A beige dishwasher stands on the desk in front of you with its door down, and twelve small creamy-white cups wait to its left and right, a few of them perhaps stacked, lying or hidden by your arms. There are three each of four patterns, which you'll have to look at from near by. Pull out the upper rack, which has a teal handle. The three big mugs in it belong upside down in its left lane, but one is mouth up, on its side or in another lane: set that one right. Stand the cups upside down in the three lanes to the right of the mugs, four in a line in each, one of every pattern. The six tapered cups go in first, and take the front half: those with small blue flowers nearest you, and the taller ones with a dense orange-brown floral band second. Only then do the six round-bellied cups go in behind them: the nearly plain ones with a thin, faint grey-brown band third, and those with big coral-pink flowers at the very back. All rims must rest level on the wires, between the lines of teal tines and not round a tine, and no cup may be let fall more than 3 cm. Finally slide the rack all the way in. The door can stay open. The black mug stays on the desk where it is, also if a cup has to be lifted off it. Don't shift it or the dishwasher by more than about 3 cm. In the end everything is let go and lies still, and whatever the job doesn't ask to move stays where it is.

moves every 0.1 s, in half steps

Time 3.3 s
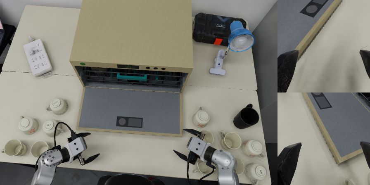C567 R540717290428550549546482587082e573696222 L464727292576553537541505409083e421698224

R514490495500504496500 L507492509505500506462
R525480490499508492500 L512486521511502511462
R544464480498516484500 L522474536520504518475
R554450477500520482500 L526468544524504522493
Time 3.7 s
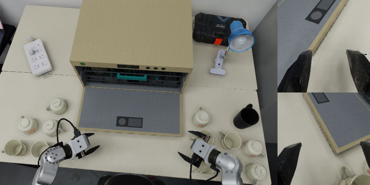C567 R545714287435555552550480584082e574693218 L467724296573555541539515409046e420698227

R539460486501514488500 L519478530516502517500
R539454488503514488500 L519480530518502518500
R549454483500516484500 L520478536522500520500
R550454477500516482500 L520474538522502522500
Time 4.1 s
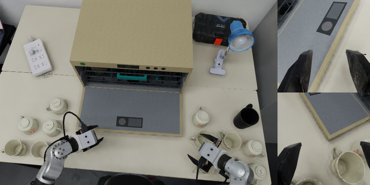C567 R553708284446561557556476579082e575687213 L471720303568557547536530412045e420698233

R552450479500518482500 L518476538522500522500
R558448476500520482500 L518474542524498524500
R554452479498518482500 L518476538524498520500
R554452479500518482500 L518476542528496523500
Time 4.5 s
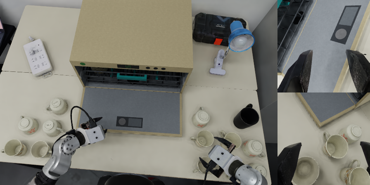C567 R561700280458567562561470574082e576683209 L474716310561557555531547417045e420697241

R558452476500520480500 L521474550533496527500
R552460479500518482500 L524470558539494530500
R543468486501514486500 L523476556539494530500
R526482494499508492500 L523480556539492528500
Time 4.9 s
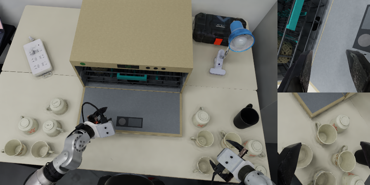C567 R568694277469570564563465569082e576680207 L479711320551552568523568430045e423696250

R516492496500506496500 L527480556539492528500
R510498499 L526486558541492526500
R508500499 L528488558543492526500
R510502499 L532490559545492526500
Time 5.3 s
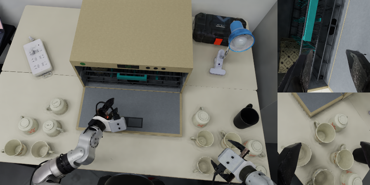C567 R568693276470570565564464568082e576679207 L484709330542542580514584448045e429697259

R508502499e499486494 L536488559547492526500
R506500499e501486494 L538492557546494522500
L533494551542494520500
R498496502 L530492541536496515500
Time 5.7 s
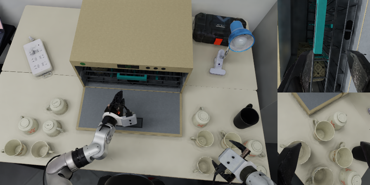C567 R569693276472571565564464568082e576678206 L491710339535527590506595469045e437699264

L525488534531498513500
L523488528527498509500
L520486524523500508500
L520484520519500506500
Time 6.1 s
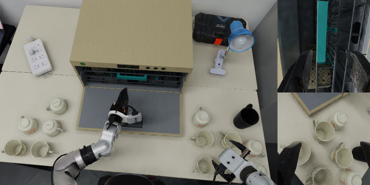C567 R569694276471571565564464568082e576678206 L494711343533518593501598480045e442701266

L516482519518500504500
L515480513514500503500
L513482513514500503500
L515480513516502502500
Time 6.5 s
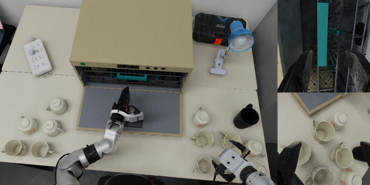C567 R569694276471571565564464568082e576678206 L495711345532514594499599485045e444702267

L517482514516502502500
L515480511512502503500
L511480507510502501500
L508478503508502501500
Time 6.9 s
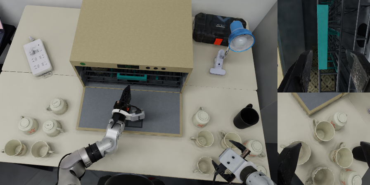C567 R569694276471571565564464568082e576678206 L496711346532511594498599489045e446702267

L508478503508502501500
L508480503506502501500
L508480503506502499500
L506486501
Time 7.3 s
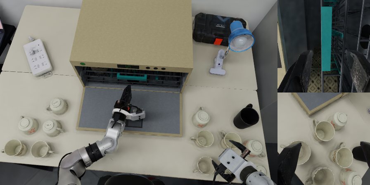C567 R569694276471571565564464568082e576678206 L497710346532510594498600491045e446702267

L504490502
L502492502
L502494500
hold
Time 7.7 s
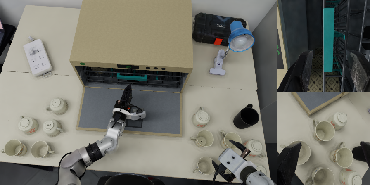C567 R569694276471571565564464568082e576678206 L497709346533509594498600492045e447701268

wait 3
L501500514
L503500528
L504502542
L503508548
